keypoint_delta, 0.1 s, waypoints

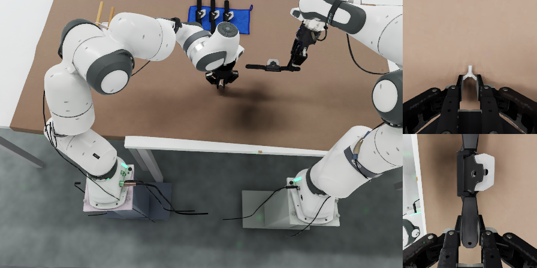R 355 957 669, -23 89 -39, 10 42 90, 24. L 93 1101 671, 0 100 0, 100 0 8, 23. Camera 1114, 1 93 37, 100 -1 0

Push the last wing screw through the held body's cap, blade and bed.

R501499499500511522496491480 L499462500476501498522501501
